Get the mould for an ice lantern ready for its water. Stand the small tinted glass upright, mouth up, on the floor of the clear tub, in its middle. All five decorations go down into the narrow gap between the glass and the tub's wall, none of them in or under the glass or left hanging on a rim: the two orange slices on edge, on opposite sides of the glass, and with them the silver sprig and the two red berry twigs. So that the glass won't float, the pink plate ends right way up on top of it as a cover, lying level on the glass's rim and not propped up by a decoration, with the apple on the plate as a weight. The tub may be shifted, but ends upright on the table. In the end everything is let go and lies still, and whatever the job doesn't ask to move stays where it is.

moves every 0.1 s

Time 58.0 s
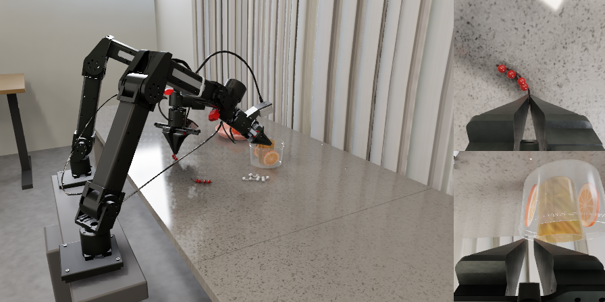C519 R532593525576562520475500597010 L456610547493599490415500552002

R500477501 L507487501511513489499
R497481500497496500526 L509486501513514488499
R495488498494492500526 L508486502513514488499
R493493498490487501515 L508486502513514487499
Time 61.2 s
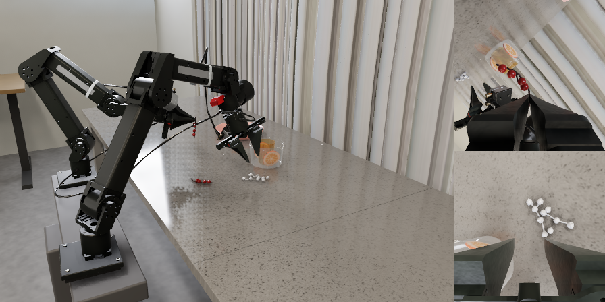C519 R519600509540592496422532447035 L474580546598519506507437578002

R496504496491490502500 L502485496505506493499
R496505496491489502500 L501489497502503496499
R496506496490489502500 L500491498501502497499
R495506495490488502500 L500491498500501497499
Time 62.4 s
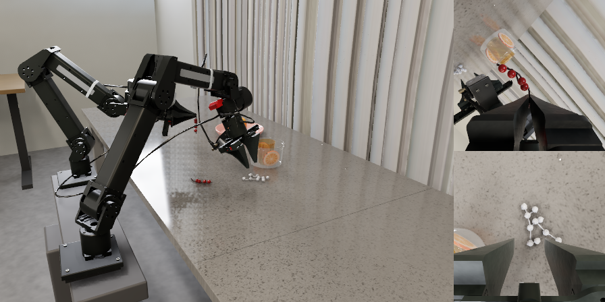C519 R517603507540591487436517425035 L475577545599514503507435576002

R497500500
R498500500
hold
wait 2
R499508501
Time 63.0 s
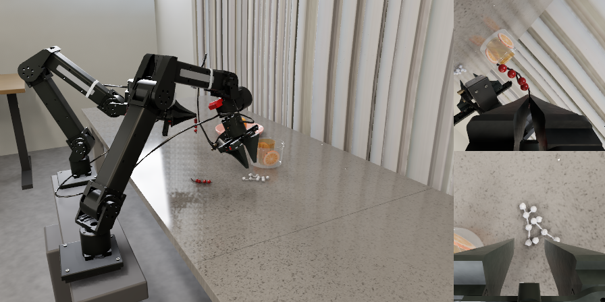C519 R517603506539591486436516424035 L475577545599514503507435576002

R499514501
R500515501
R501513502
R501511501
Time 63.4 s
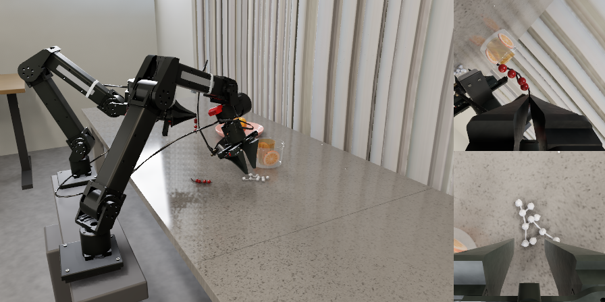C519 R517608506539591486437516424035 L474577545599514503507435576002

R501510501
R501507501
R501507501
R500509500
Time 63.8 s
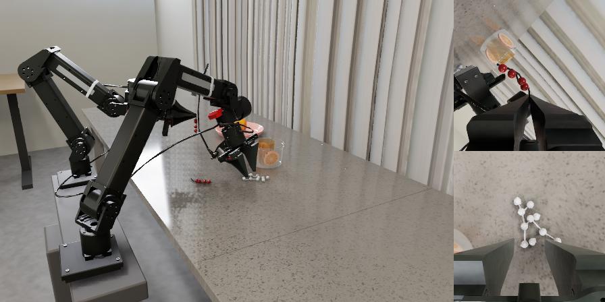C519 R517611507539591486437516424035 L474577545599514503507435576002

R500509500
R501506501
R501504501
R500504501501500500464
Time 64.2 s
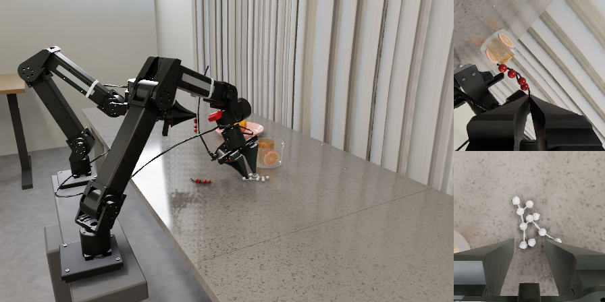C519 R517612506540591486437516424028 L474577545599514503507435576002

R500504501501500500464
R500503501501500500479
R500502501501500501483
R500502501500500501483
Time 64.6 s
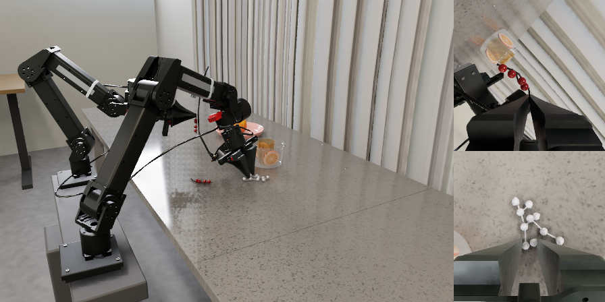C519 R517612507540591486437517424017 L474577545599514503507435576002

R499503501500500501483
R499502500
R499502500
R499502500
R499502500
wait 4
R499495500
R499490500
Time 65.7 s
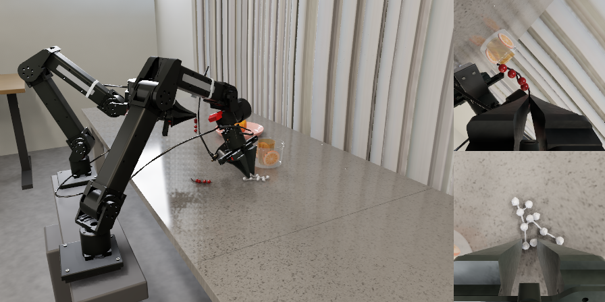C519 R517612507539591487437516424017 L474577545599514503507435576002

R500487500503505499490
R502484499505509495490
R505480499508514491490
R506476501510517489490
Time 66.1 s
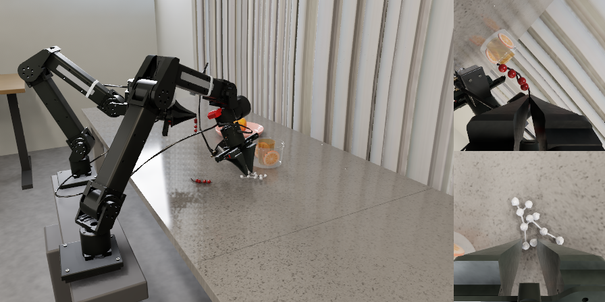C519 R516609507539591489429522433017 L474577545599514503507435576002

R508474503512519487490
R508475502512519487490
R509474502513519487490
R510474503513519488490
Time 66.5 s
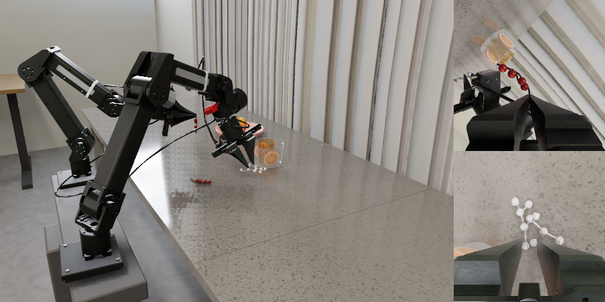C519 R517604509546588492419538454017 L474577545599514503507435576002

R510474504514519488490
R511474505514519488490
R511473506515519488490
R512474506515519488490
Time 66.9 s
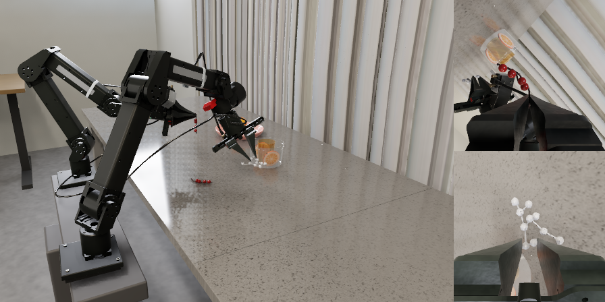C519 R519599511552585495416550479017 L474577545599514503507435576002

R512473506516518488490
R512473506516518488490
R513473506516518488490
R513474507517518488490
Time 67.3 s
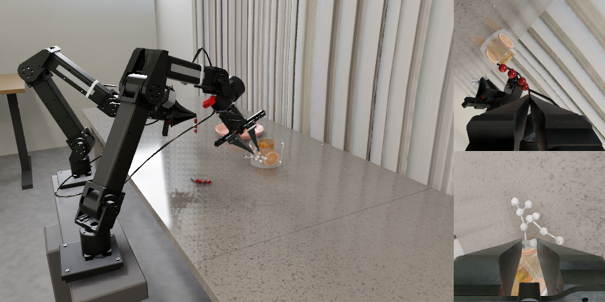C519 R521595513558581499419558506017 L474577545599514503507435576002

R513473507518518488490
R513473507518518489490
R513473507518518489490
R513473507518518489490
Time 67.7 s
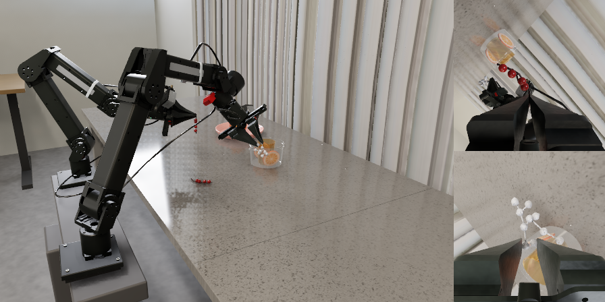C519 R524590516564576503427560533017 L474577545599514503507435576002

R513475508519517489490
R514476508519517490490
R514476507519517490490
R514476507519517490490
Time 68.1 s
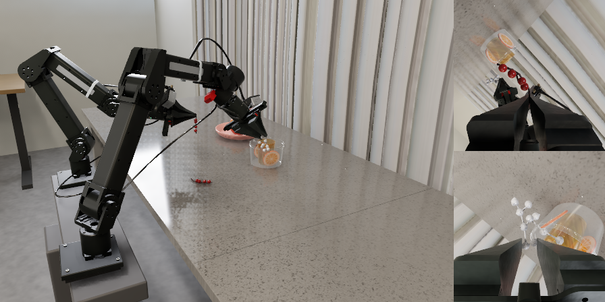C519 R527586520570571506439555557017 L474577545599514503507435576002

R514477507520516490490
R514477507520516491490
R514477507520516491490
R514478507520516491490
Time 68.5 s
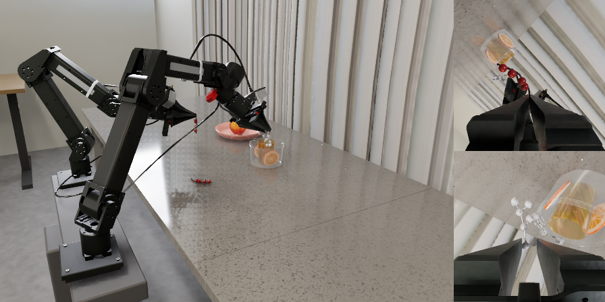C519 R531582523575565510453542577017 L474577545599514503507435576002

R514478508521516491490
R514478508521515491490
R514478508522515492490
R514479507522515492490
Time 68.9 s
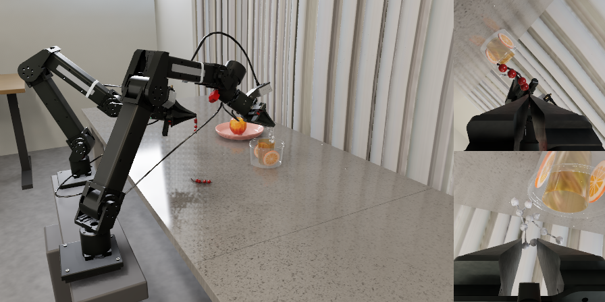C519 R534579528580559514467523592017 L474577545599514503507435576002

R514479507522515492490
R515480507522514492490
R511482503515510493490
R510484502513509494490
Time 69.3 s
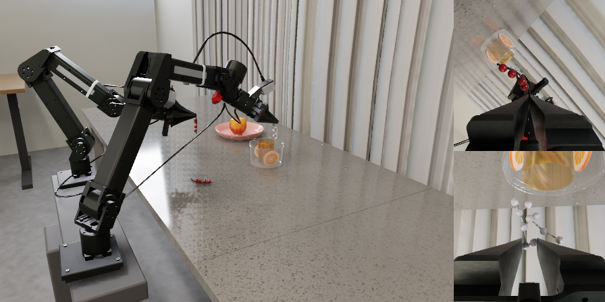C519 R537577531583553517478504597017 L474577545599514503507435576002

R510486502513510494490
R511487502514510494490
R509486499510508495490
R507488498510508495490
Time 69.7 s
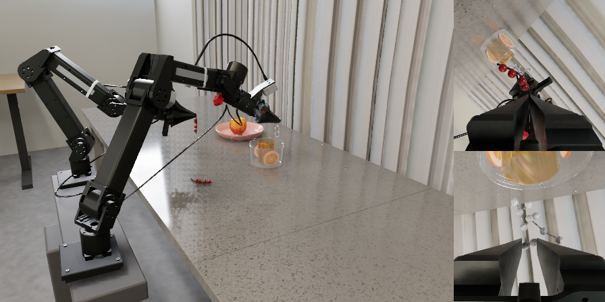C519 R539577533585549519484491598017 L474577545599514503507435576002

R507492498511508495490
R507495498512509495490
R507493497511508495490
R506490496507507495490
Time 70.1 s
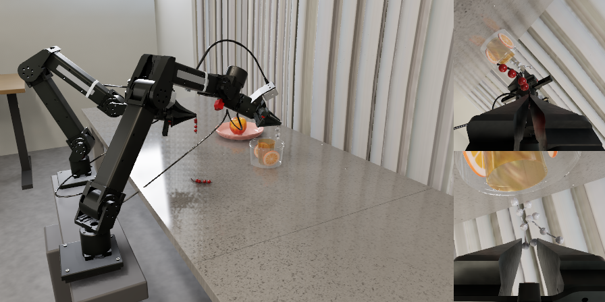C519 R540580535586546520488480597017 L474577545599514503507435576002

R505488495504505495490
R505488494501505496490
R504488494501505496490
R504487494501505496490
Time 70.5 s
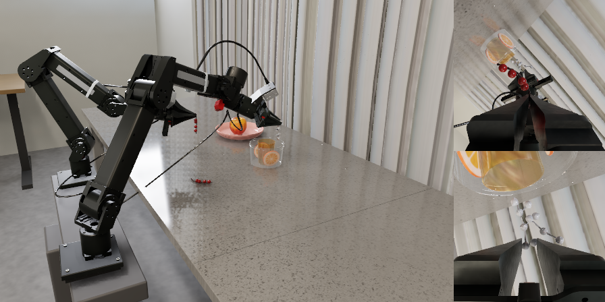C519 R540579534587545520489478597017 L474577545599514503507435576002

R504488493501504496490
R503490495501503497490
R501492497
R501494498
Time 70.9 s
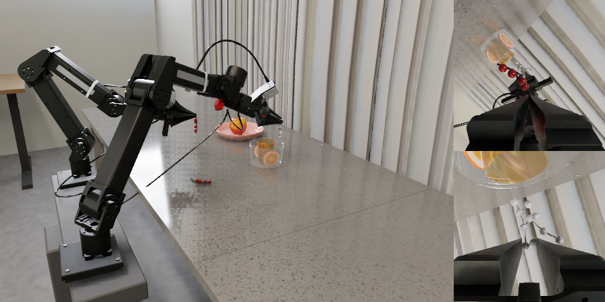C519 R541578533589543517492478597017 L474577545599514503507435576002

R501496499
R500497500
hold
hold
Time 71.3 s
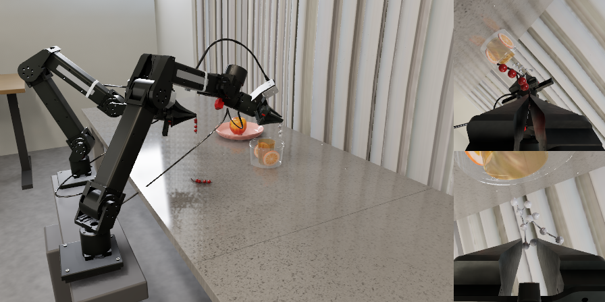C519 R541577533589543517492478597017 L474577545599514503507435576002

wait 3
R498502499
R496504499
R497515500
R498524501
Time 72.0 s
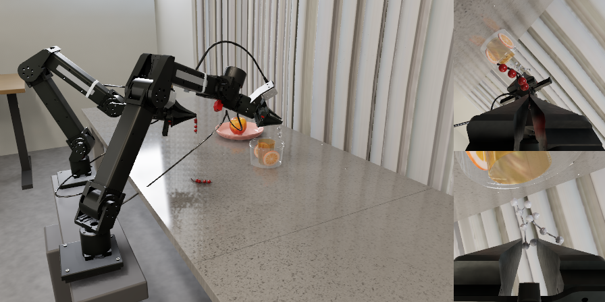C519 R540579532589542517492478597017 L474577545599514503507435576002

R499523501
R500521502
R500519502
R500519502
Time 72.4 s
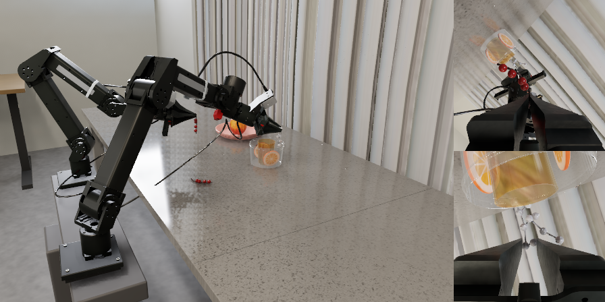C519 R540585533589542517492477597017 L474577545599514503507435576002

R500517501
R500515501
R499513501
R499513501
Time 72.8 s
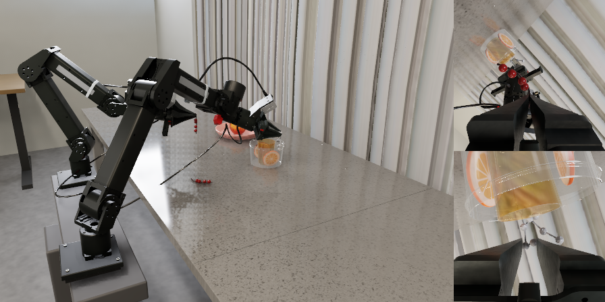C519 R540588533589542517492477597017 L474577545599514503507435576002

R500514501
R500514501
R499511501
R499508500
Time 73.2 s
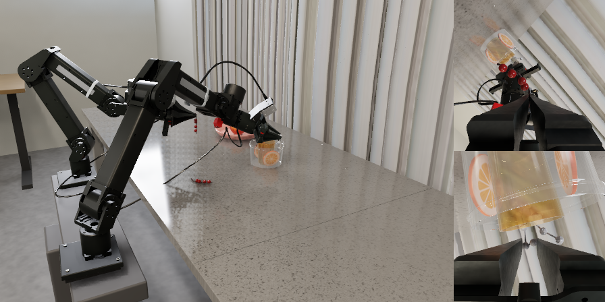C519 R541590533589542517492477597017 L474577545599514503507435576002

R499507500
R499507500
R500506501
R499506501
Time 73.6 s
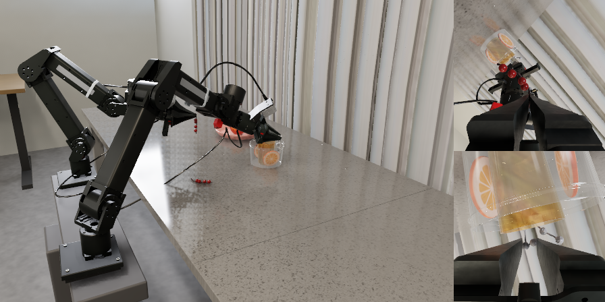C519 R540591533589542517492477597017 L474577545599514503507435576002

R499505501
R500503501
R500502501
hold
